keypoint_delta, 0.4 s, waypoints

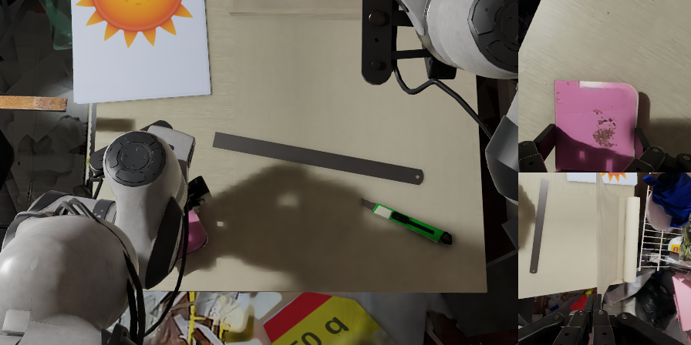R 188 872 382, 1 91 42, 0 -42 91, 3. L -138 1278 227, 1 100 -2, 89 0 46, 83. Camera 1309, 0 97 23, 100 0 0

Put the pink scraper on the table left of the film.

R498500501497498503497501495 L462503491487499502511501509
